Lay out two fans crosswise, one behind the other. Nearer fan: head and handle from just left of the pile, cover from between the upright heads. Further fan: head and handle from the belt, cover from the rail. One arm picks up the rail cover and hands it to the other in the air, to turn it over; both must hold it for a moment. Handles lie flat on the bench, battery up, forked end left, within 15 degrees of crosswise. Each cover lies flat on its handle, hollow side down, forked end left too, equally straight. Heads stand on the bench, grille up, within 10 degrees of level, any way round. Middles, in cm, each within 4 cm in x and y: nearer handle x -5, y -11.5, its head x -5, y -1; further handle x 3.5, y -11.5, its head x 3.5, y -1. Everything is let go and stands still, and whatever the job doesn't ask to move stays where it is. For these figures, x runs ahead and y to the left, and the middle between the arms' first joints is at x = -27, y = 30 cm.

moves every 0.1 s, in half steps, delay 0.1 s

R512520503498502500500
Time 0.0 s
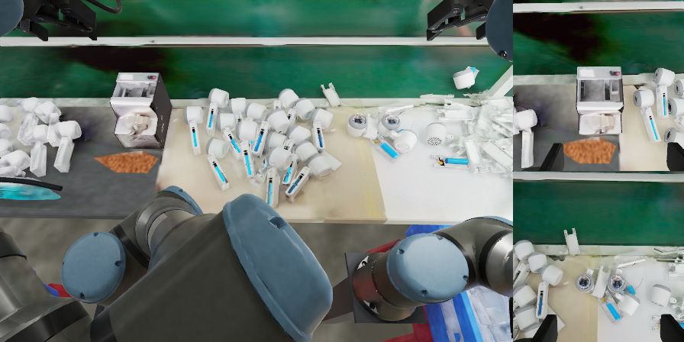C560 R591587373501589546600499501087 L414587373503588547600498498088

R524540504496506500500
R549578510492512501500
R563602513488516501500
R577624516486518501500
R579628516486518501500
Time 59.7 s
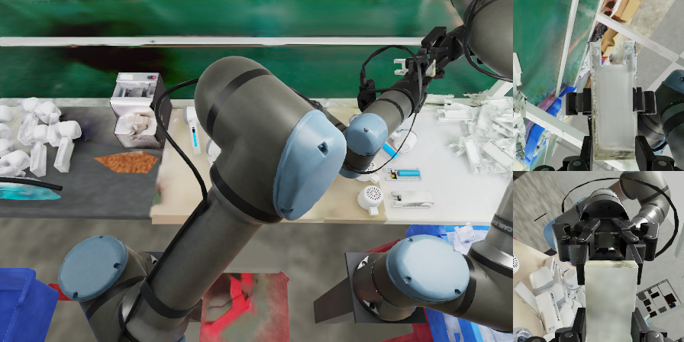C560 R602630402414509449468413539041 L608625396567508574468413539040

R498496500500500500460
R498498500500500500460
hold
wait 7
L500500500500498502517
L498500500500498502517
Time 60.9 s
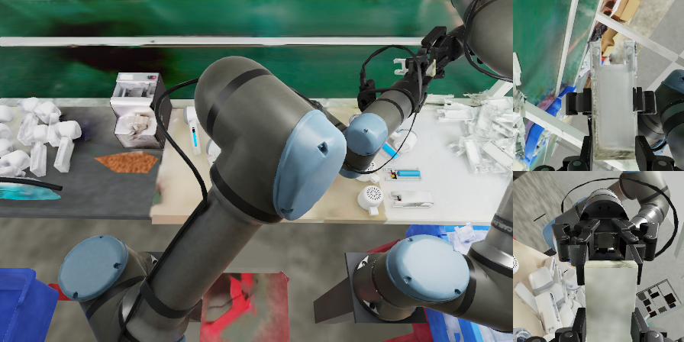C560 R602629402414509449469413539040 L608624396567508574468413538040

R514500505506500498490 L485498483500500500517
R531500512510500497490 L469494464500500500513
R536518501536498493490 L434488449494500504500
R529536484556494492490 L409484445491500509500
R515546465571488488490 L374480456481500516530
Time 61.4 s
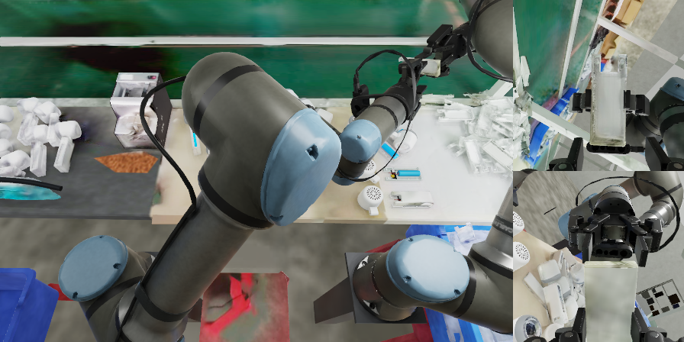C560 R606631402415518450466410527040 L600624389566511574470413540057

R509544459573484486490 L359480469474500522530
R501546456573480484490 L352478480470500526530
R499546456571478484490 L362478481472500524517
R497546456569472483490 L397484486481500518505
R499546456567468483490 L425488490487500513500
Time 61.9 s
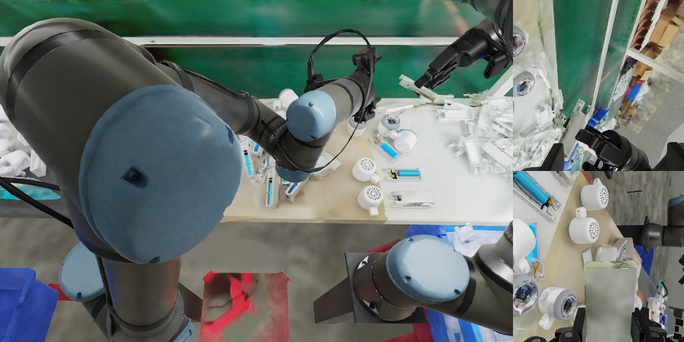C560 R607641394424550458457414474040 L572620383563535570484419556087

R497546456567464479490 L465496495494500506500
R499546456565462479490 L486496497
R499546456560458475490
R501546456558456473490
R499546456554454472490
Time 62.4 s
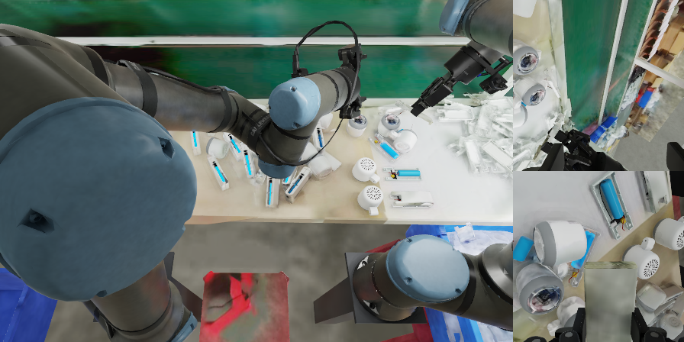C560 R607653383448582475462452421040 L563619382561542567488421560087

R498546454552452470490
R498552450548450468490
R500556446545448464490
R500552448532462473490
R500546452521474480490
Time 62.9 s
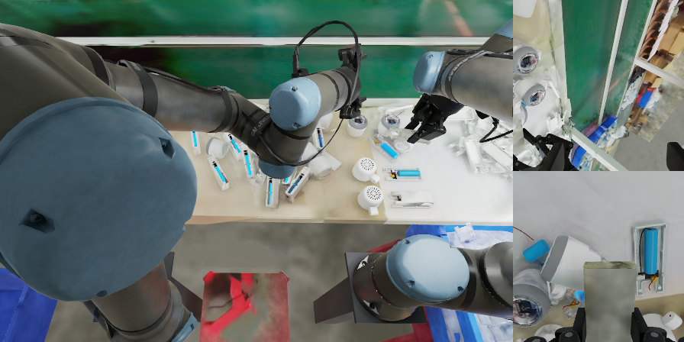C560 R606665371477597496491494401040 L563619382561542568488421560087

R500528472507490491490
R499512488504494496490
hold
hold
hold
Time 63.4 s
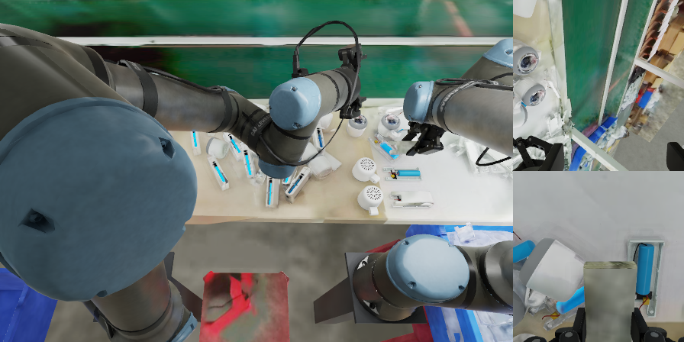C560 R606669366483598500499500400040 L563619382560542568488421560087

hold
R503508482
R501516464
R502530448
R500536450
R501542460
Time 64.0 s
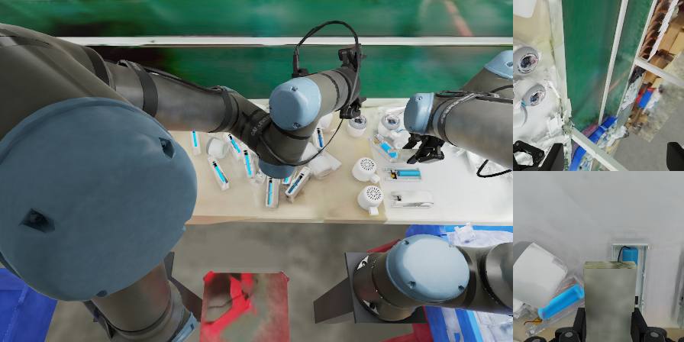C560 R606673360483598500499500400040 L563619382560542568488421560087

R500542472
R501540484
R499536490
R500528496
R500522498
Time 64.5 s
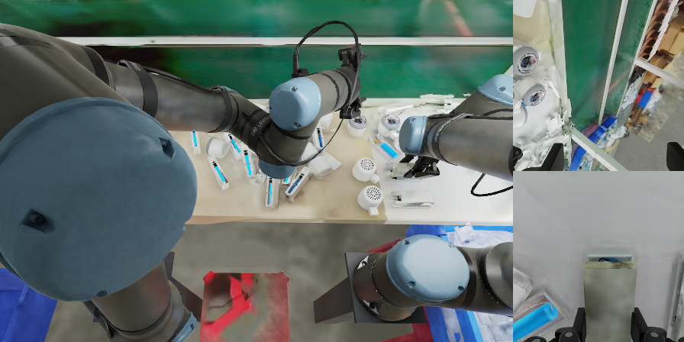C560 R606681355483598501499501400040 L563619382560542568488421560087

R500514500
R500508500
R500502498498500500514
R500500498498500500514
R500500498500500500514
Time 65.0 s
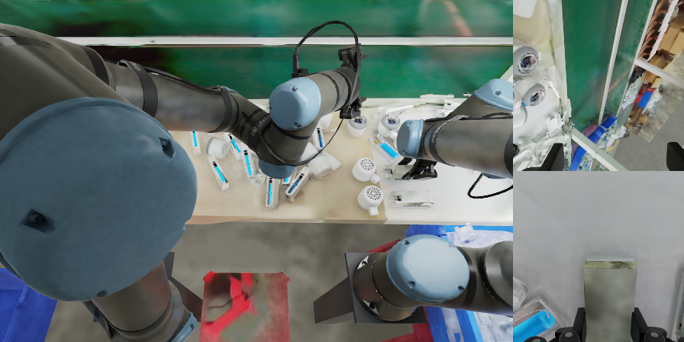C560 R606683355483598500499500400043 L563619382560542568488421560087

R500500502500500500509
hold
hold
hold
hold
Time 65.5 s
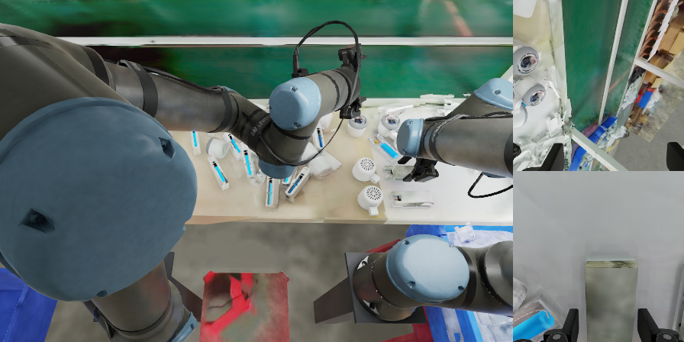C560 R606683355483598500499500400054 L563619382560542568488421560087

R504474500
R510448499
R518404501502500500533
R522382500502500500533
R518390503502500500532
R514416501500500500519
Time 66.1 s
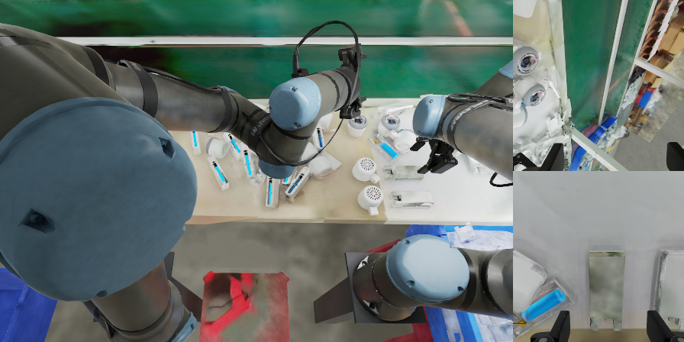C560 R609669355483598500499500400069 L563619382560542568488421560087

R508460499500500500506
R504482500
hold
hold
hold
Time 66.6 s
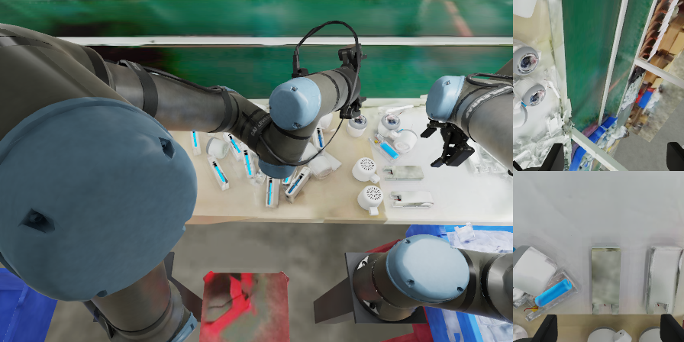C560 R611659355483598500499500400087 L563619382560542568488421560087

hold
hold
hold
hold
hold
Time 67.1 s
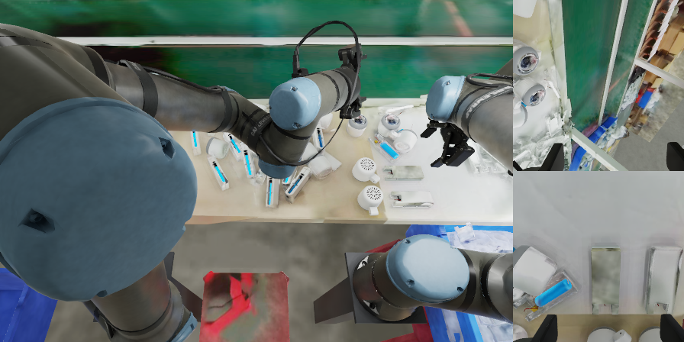C560 R611659355483598500499500400087 L563619382560542568488421560087

hold
hold
hold
hold
hold
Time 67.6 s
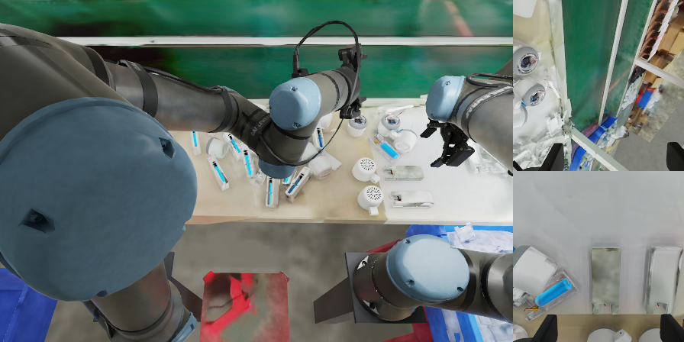C560 R611659355483598500499500400087 L563619382560542568488421560087

done
